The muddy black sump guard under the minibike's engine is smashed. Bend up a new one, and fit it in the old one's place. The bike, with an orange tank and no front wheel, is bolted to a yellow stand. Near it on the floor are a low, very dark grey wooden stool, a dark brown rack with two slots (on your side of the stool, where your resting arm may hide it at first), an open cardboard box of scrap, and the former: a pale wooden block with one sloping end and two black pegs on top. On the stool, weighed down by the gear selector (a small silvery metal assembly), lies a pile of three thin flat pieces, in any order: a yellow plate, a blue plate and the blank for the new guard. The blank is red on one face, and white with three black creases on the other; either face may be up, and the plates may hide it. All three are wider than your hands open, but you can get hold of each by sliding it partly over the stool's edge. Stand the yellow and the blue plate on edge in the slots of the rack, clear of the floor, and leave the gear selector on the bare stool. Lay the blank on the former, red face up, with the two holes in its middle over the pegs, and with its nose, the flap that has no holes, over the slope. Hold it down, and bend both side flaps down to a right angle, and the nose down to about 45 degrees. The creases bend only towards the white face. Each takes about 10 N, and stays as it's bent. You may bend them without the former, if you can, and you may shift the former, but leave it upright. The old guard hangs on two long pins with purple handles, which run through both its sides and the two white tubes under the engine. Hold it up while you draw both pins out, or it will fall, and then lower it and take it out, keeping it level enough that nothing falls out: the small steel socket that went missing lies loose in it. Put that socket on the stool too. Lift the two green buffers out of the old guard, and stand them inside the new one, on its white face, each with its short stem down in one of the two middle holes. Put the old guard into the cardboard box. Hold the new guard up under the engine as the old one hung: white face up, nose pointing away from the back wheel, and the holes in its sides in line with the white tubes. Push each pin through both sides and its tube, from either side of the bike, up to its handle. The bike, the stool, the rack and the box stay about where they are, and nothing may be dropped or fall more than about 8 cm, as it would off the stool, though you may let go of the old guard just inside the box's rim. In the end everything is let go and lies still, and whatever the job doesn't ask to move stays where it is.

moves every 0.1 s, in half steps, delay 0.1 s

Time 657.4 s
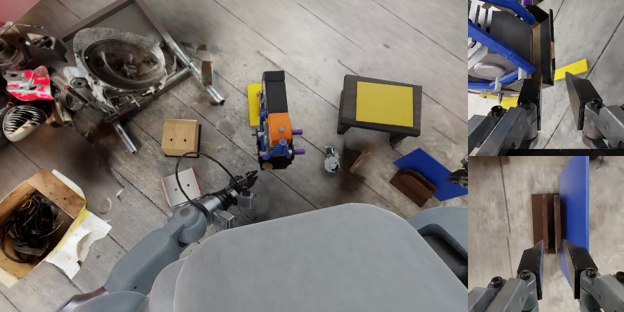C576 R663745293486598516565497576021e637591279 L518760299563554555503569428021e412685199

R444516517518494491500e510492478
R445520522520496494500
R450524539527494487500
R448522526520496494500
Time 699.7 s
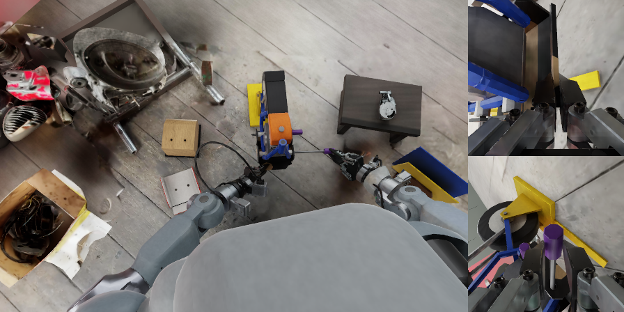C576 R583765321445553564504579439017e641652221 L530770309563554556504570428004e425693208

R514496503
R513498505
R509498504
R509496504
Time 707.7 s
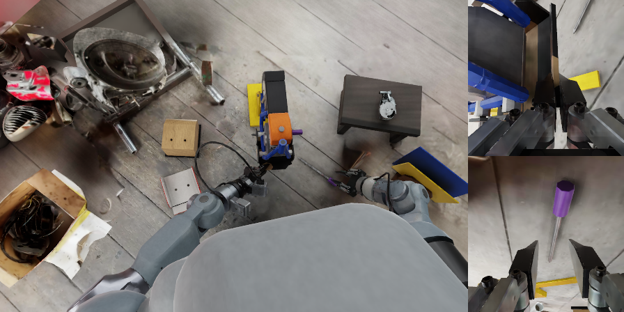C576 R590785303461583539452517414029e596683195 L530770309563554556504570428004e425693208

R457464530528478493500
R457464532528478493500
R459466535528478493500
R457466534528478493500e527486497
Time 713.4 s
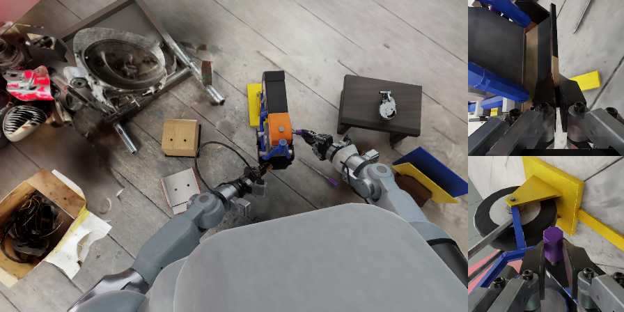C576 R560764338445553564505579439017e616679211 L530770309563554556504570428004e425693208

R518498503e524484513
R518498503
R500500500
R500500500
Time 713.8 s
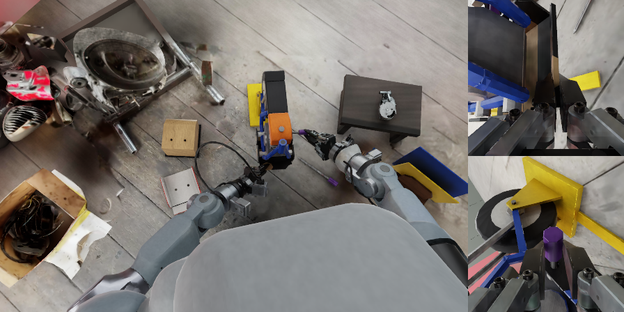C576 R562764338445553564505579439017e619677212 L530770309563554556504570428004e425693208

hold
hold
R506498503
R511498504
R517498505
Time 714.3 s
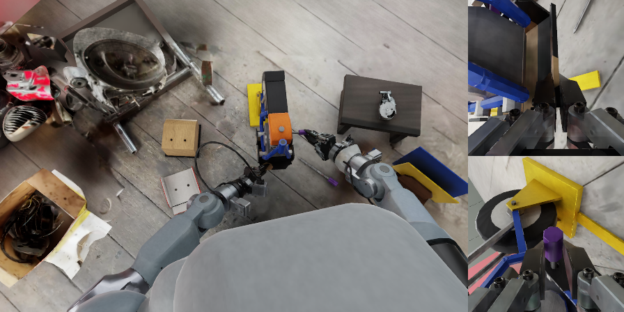C576 R562764338445553565505579439017e619677212 L530770309563554556504570428004e425693208

R500500500
R500500500
hold
hold
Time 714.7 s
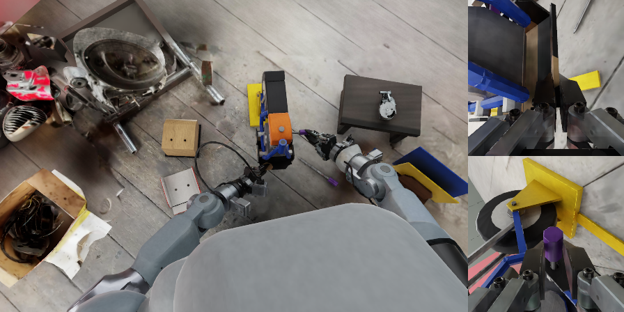C576 R563764338445553565505579439017e619677212 L530770309563554556504570428004e425693208

R506500503
R511500506
R515502509500500502490
R515502509
R517500507e519488516
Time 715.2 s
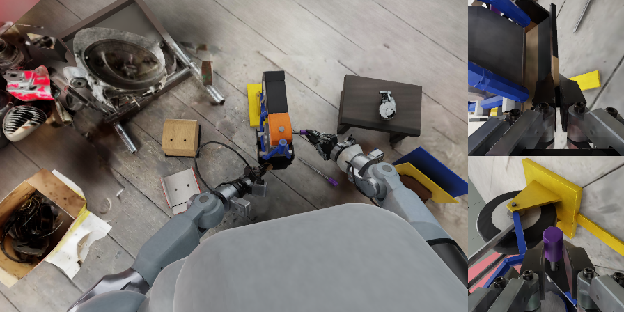C576 R563765338444552564504579439017e619677213 L530770309563554556504570428004e425693208

R521498508e524486515
R521500506
R519500506
R521500506
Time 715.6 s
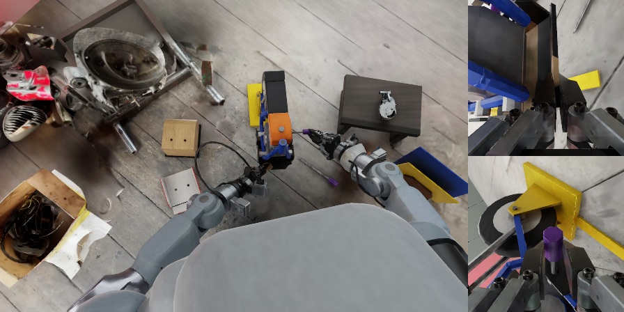C576 R566765338444552564504579439017e622675215 L530770309563554556504570428004e425693208

R523498507
R523498507e520484514
R517498507e521484516
R515500507
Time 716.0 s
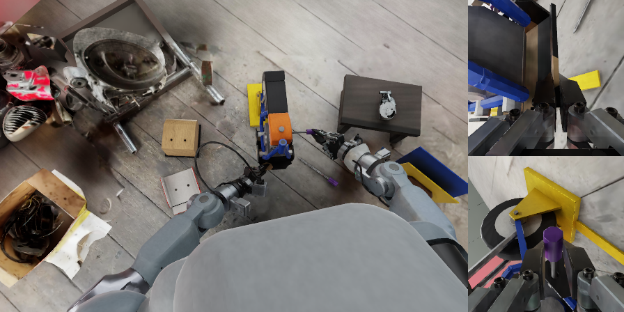C576 R569765338444552564504579439017e624674215 L530770309563554556504570428004e425693208

R515498507
R519498506
R521498506
R521498506e518486514
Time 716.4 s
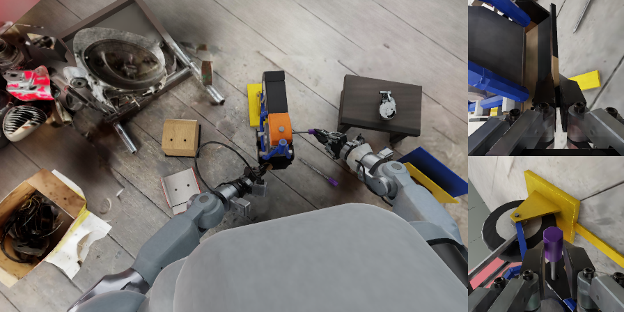C576 R571765339444552564504579439017e626672217 L530770309563554556504570428004e425693208

R521498506e519484516
R519498506
R513498507
R515498507
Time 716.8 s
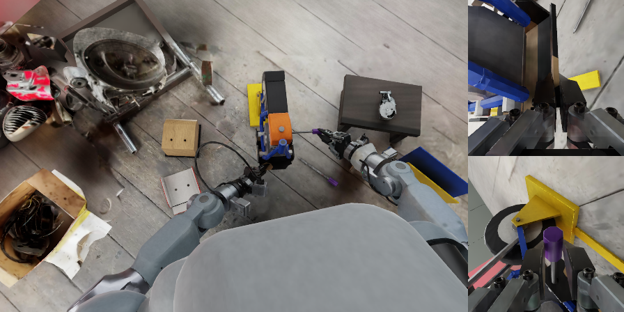C576 R574765339444552564504579439017e629670218 L530770309563554556504570428004e425693208

R517498507
R521498506e517486516
R521498506e519482518
R519498506
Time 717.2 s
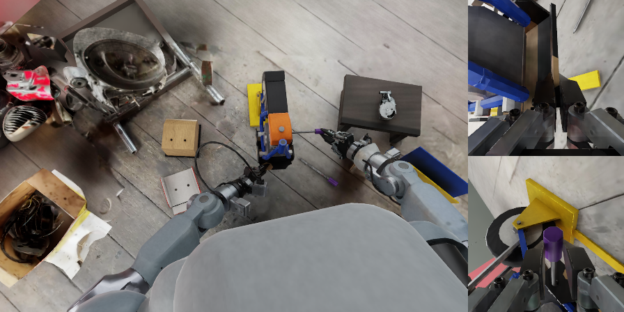C576 R577765339444552564504579439017e630668220 L530770309563554556504570428004e425693208

R517498507
R517498507
R513498507
R515498507e513486517
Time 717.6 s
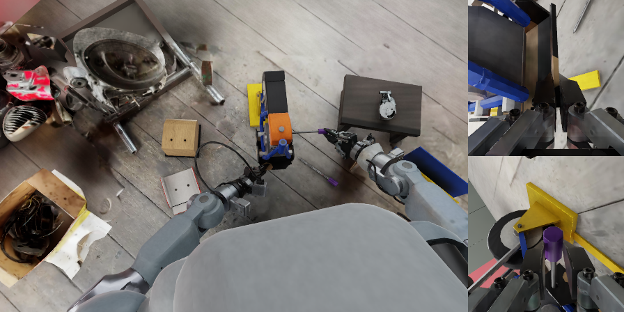C576 R579765339444552564504579439017e632667221 L530770309563554556504570428004e425693208

R517498507e517484520
R519498508
R517498507
R519498506
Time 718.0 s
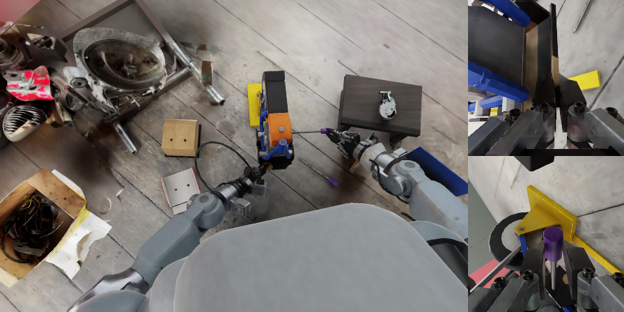C576 R582765339444552564504579439017e634664223 L530770309563554556504570428004e425693208

R519498506
R521498508e513486517
R515498507e513486517
R513498507
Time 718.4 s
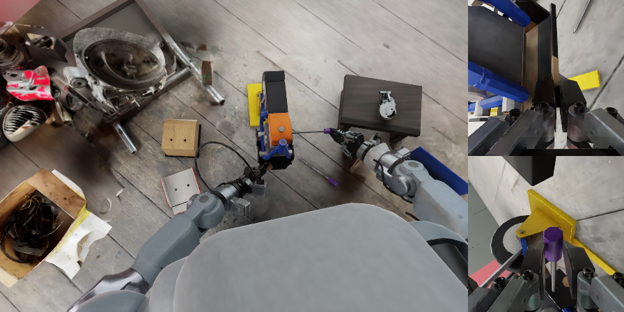C576 R585765339444552564504579439017e635663224 L530770309563554556504570428004e425693208

R515498507
R519498508
R519498508
R521496508
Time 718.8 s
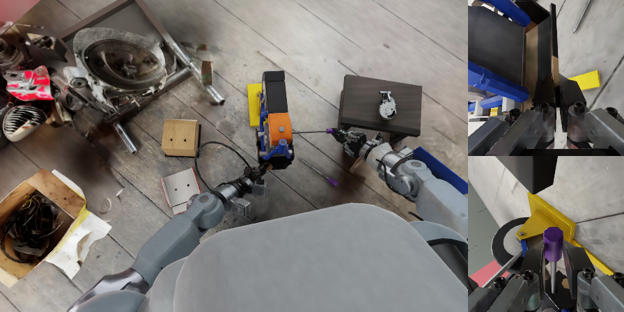C576 R587765339444553564504579439017e636662226 L530770309563554556504570428004e425693208

R521496508e511486516
R519496508e511486516
R511496506
R503496505
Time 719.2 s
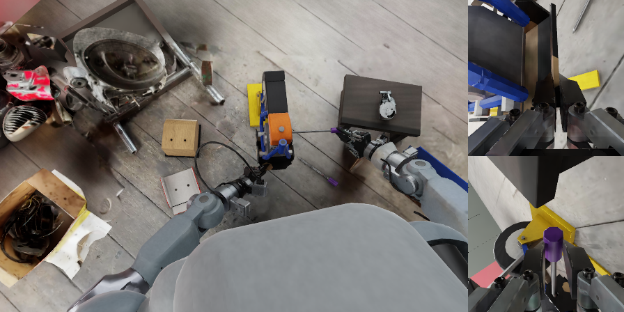C576 R590765340444553564504579439017e638660227 L529770309563554556504569428004e425693208

R501496506
R501496506
R499496504
R501496506
R501496506
R501496506
R499496506
R499496506
R501496506
R501496506
R499496506
R499496506
R501496506
R501496506
R501496506
R501496506
R499496506
R499496504
hold
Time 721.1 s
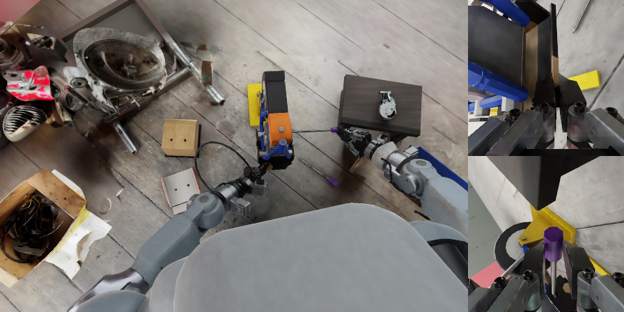C576 R591765340444553564504579439017e638660228 L529770309563554556504569428004e425693208

hold
R519504498496504501490
R540510494489508502490
R536524481479514504490 L500520500
R522530472472520507490 L500540500
R506530469470520506490 L493554497
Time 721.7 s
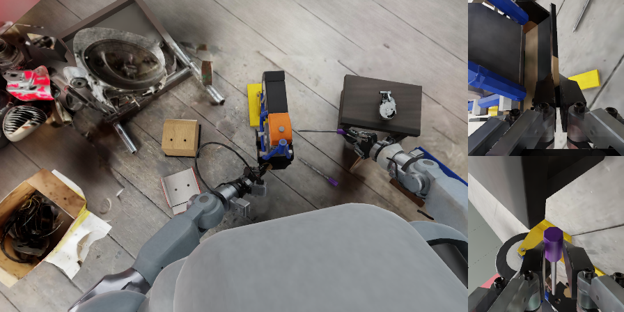C576 R596768338448558563496572431017e638659227 L529772309563554556504570428004e425694208

R506528471470520506490e483518464 L487554495
R505526473472520507490e474530458 L460538484
R507524477474522509490 L442518474
R507514487483514505490 L449508478
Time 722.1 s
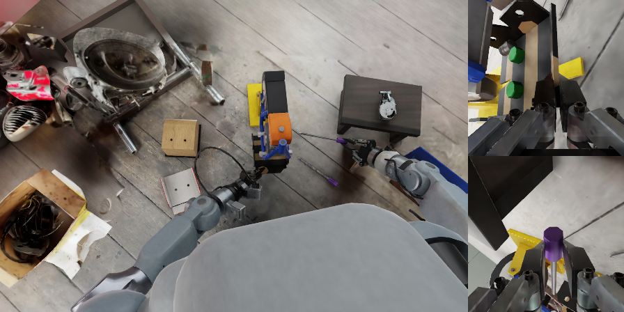C576 R598775331454568556482555418017e635662221 L525780307563554556504570428004e425694208

R505514487485514505490e460540464 L453502481
R506520479478516506490e447552459 L450496476
R505516485483514505490 L449504478
R509512494483516505490 L452506476500498500496
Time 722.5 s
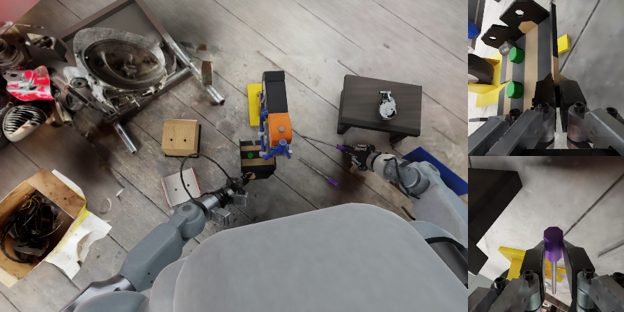C576 R599779326456575550472542414017e628669215 L514781302563555556503569428004e418690204

R507518487478518508490e456540485 L449504472500496498496
R502514488484514507490e454540483 L452510472
R508514489483516505490 L455516469498496502496
R509520483476518506490 L456516465500492500496
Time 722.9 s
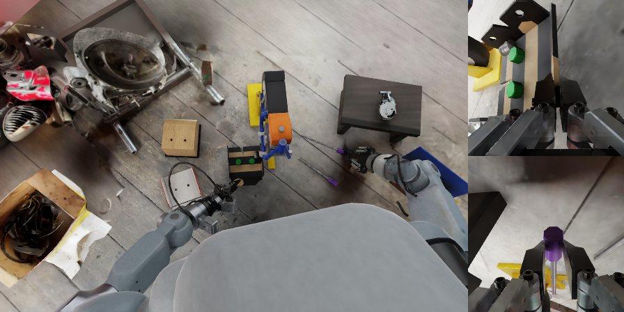C576 R600783323458579544462529412017e621675212 L505782297561554557505570428004e413686200

R504516489483514505490e460534498 L459520468500494500496
R504516489483514505490e453538499 L464526464498494500496
R507518487480518506490 L465524469500492500496
R508516491485514505490 L464528464498492502496
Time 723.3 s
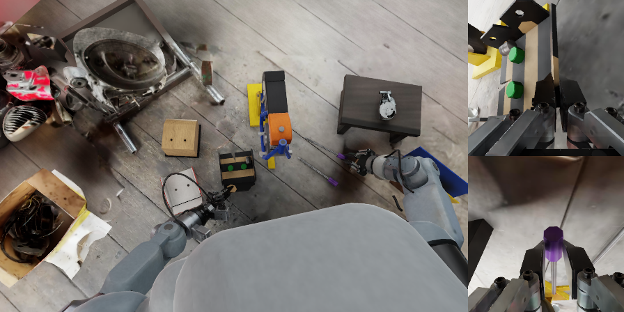C576 R601787319460584536452514413017e615681213 L498785292559553561509570429004e412684196

R504522489485512503490e462530509 L476528475
R503526486485510503490e451538511 L486526489
R499522494489512506490 L493522495
R504516499491510502490 L496516497
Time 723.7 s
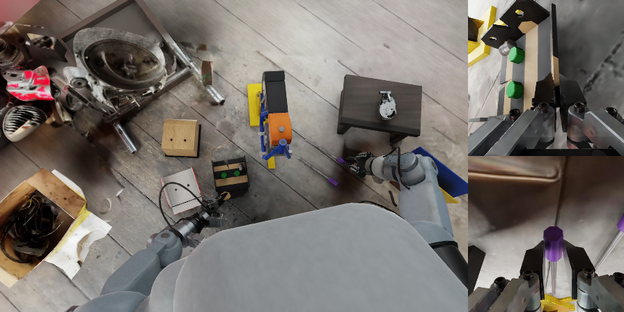C576 R602792316460587530445504416017e608686215 L493790287557555562511569429004e412683194

R500510498496504501490e464522507 L498508500
R496510497e454528507 L500510500
R497512504 L504510503
R501512504 L502514502
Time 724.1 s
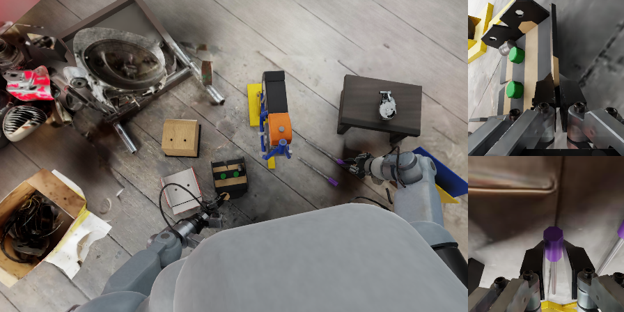C576 R602794315460587528443501418017e602690217 L493792287557555562511569429004e413684194

R500514502e469518512 L502512502
R498516500e463520513 L502512500
R495508503 L502508500
hold
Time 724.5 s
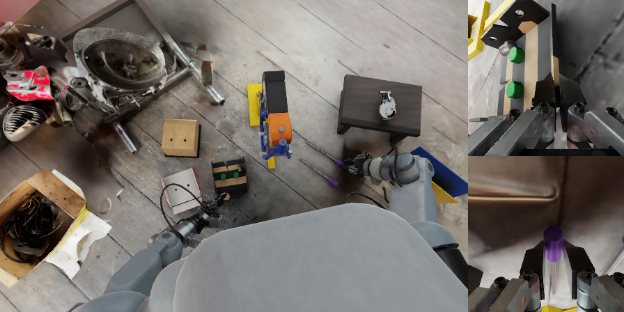C576 R602797315460587529443501418017e598692218 L493795287557555562511569429004e414685195

hold
hold
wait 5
R500500500500500500514 L500500500500498500515
R500500500500500500514 L500500500500498500515
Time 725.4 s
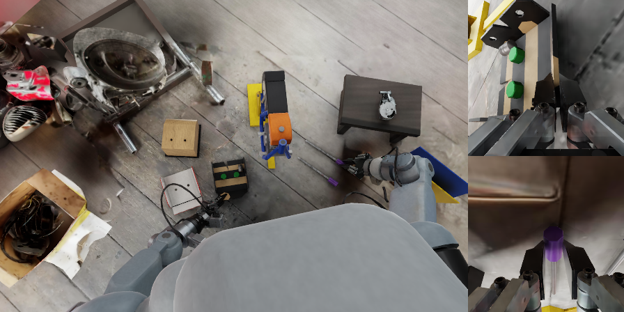C576 R602797315460587529443501418017e598692219 L493795287557554562511569429005e415685195

R500500500500500500513 L500500498500498500512
R500500500500500500505 L499502496
L499504496
L498504498
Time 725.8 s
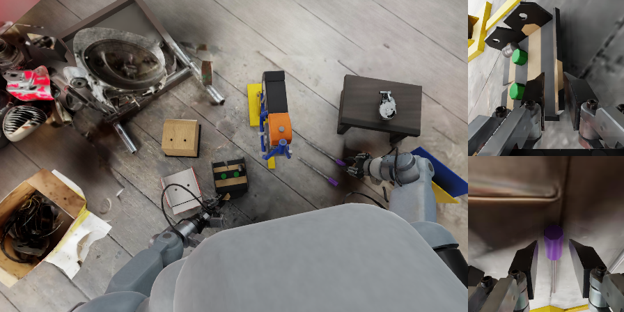C576 R602797316460587529443501418030e598692219 L493794288557554562512570429017e415685195

L496504497
L496504497
R509480494 L477484473496500501500
R517460487 L459464451493498503500
R526450483 L473460452481494504500
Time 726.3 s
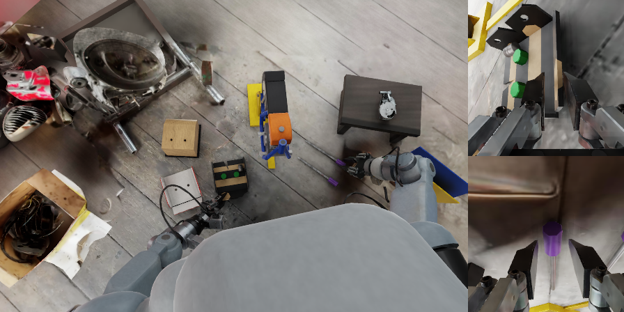C576 R603795315460587529443501418030e598692218 L491792285556555562512569428017e413683193

R528450483e499494475 L507462465469492504500
R520470490e490500488 L532460494467490502500
R509488498 L529468510467490504500
L526474532467490504506
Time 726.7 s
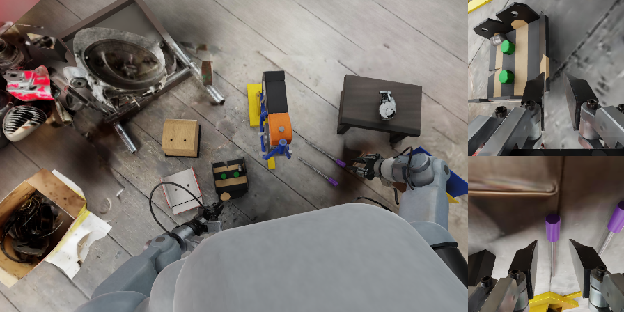C576 R607787313460587529443501418030e598691214 L490788278549571551514551415017e407678189

L525476552467488504506
L519478567467488504508
L517482571467488504505
L512486576471490504505
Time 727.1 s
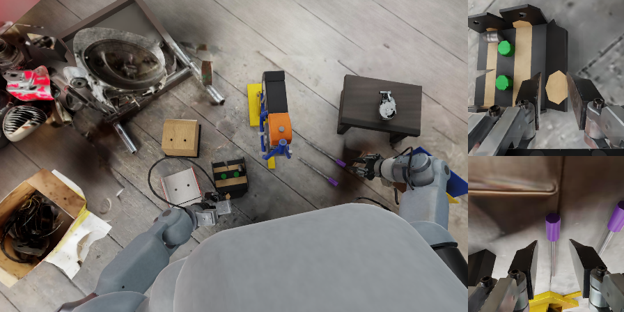C576 R607787313460587529443501418030e598691214 L494785286543584533520527406025e410683197

L509490567477492504500
L504494554481492504500
L501498529487496502500
L501498525490496500500
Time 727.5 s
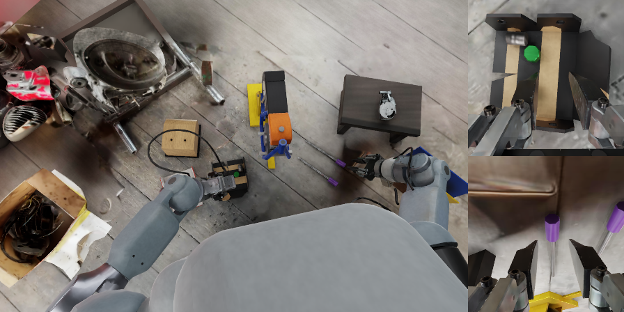C576 R607787312460587529443501418030e598691214 L496783297540589521525512404028e416689210

L500502518487496502500e522514525
L505498525489496502500e525516527
L502498523491496502500
L496500520493498503500
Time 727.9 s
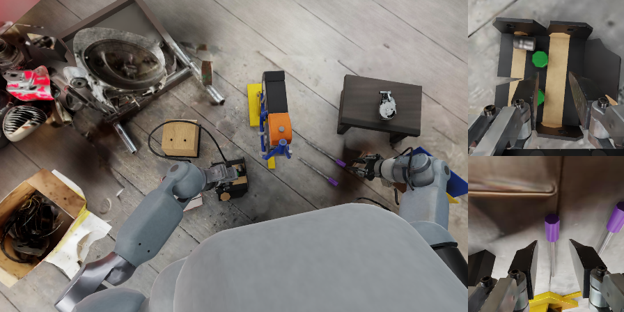C576 R607787312460587529443501418030e598691214 L497783301539591515528504404028e420691215

L499498518494498501500
L501500515492498500500
L501500515492498500500e523510517
L500500510e524510505
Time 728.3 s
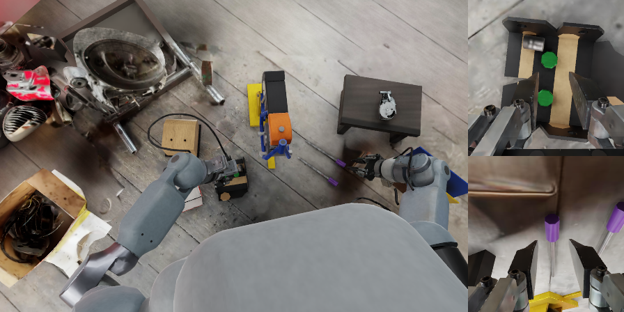C576 R607787312460587529443501418030e598691214 L497783304537592510529499404028e422692220

L499500504
L499504496
hold
hold
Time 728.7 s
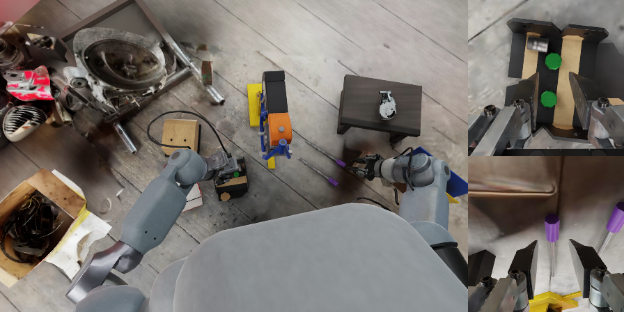C576 R607787312460587529443501418030e598691214 L497783305537592510529499404028e424693220

hold
L508520500
L514534501
L510532500
L506528499
L507524503e527510499
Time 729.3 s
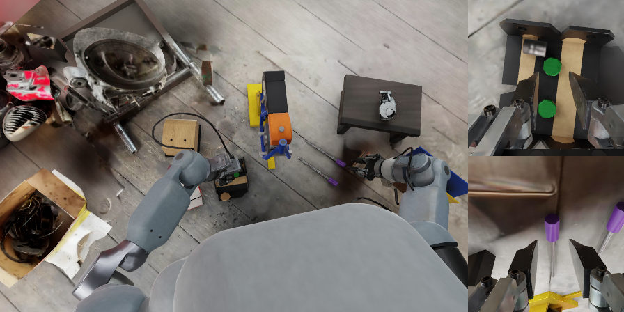C576 R607787312460587529443501418030e598691214 L499788305538592510529498404028e427695221

L510522502e527510497
L508516500
L500516498
L504514503
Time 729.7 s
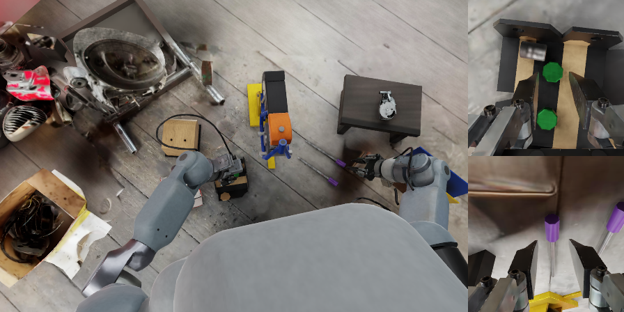C576 R607787312460587529443501418030e598691214 L501792305538592510529498404028e431696221

L504514503
L506512503
L504510503
L502504502
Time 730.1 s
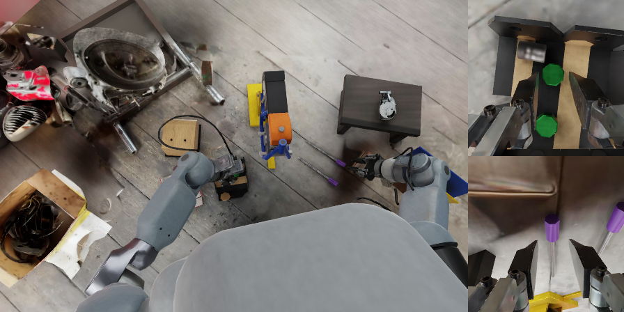C576 R607787312460587529443501418030e598691214 L502795306538592510530498404028e432697221

hold
hold
hold
L500500502500500502471
L500500502500500502471
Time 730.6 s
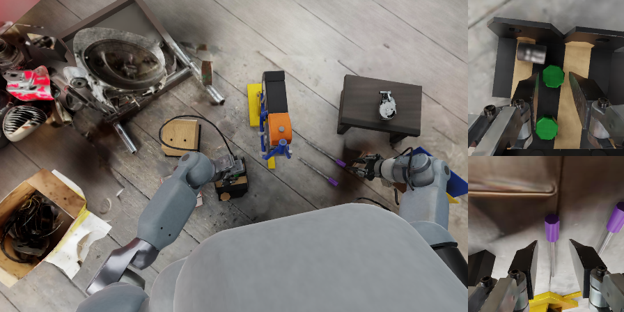C576 R607787312460587529443501418030e598691214 L502795306537592510529498404024e433697222

L502500500500500500480
L500500500500500500480
L500500500500500500480
L500470500
L500442500
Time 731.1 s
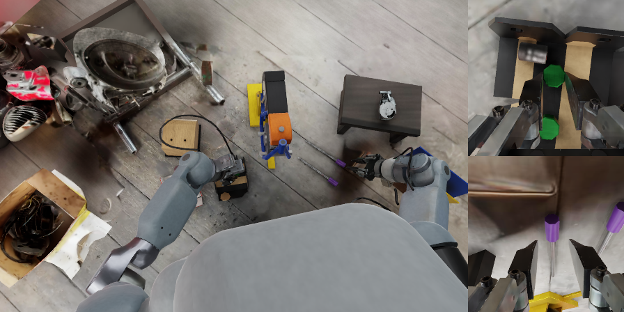C576 R607787312460587529443501418030e598691214 L502794306537592510530498404020e432696222

L474432497
L449438490
L428460484
L430474484e467486459
